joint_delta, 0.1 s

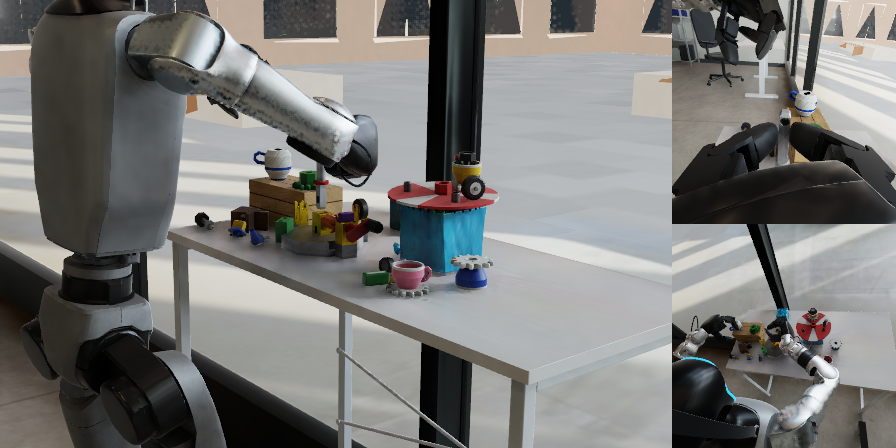R joints -56 -32 61 10 62 17 -40, 367 35 168, 12 99 -7, 99 -11 7, 8, tips -24 73 122, -22 87 115, -53 38 50. L joints -31 72 -24 -4 -11 3 -13, 327 166 209, -6 -60 -80, 85 -45 27, 36, tips 22 60 122, 25 102 125, 50 39 48. Camera -589 -1060 372, 65 72 -22, 74 -67 1

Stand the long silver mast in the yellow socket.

R504503497497508507479492t500500500m500500500 L500500500500500500500507t500500500i500500500
